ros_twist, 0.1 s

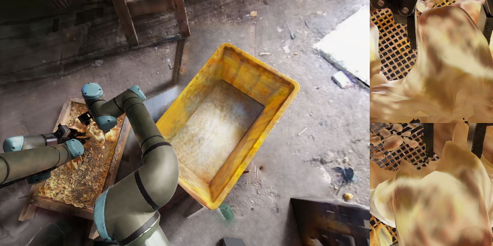R 542 484 68, -28 31 -91, 70 71 2, 60. L 482 557 86, 31 -27 -91, -71 -71 -3, 31. Camera 353 -44 967, 25 8 -96, 7 -100 -6

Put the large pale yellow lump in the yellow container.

right_twist: {linear: {x: -0.005, y: -0.002, z: 0.006}, angular: {x: 0.00, y: 0.00, z: 0.00}}
right_gripper: {position: 0.060}
left_twist: {linear: {x: 0.000, y: 0.000, z: 0.000}, angular: {x: 0.00, y: 0.00, z: 0.00}}
left_gripper: {position: 0.030}
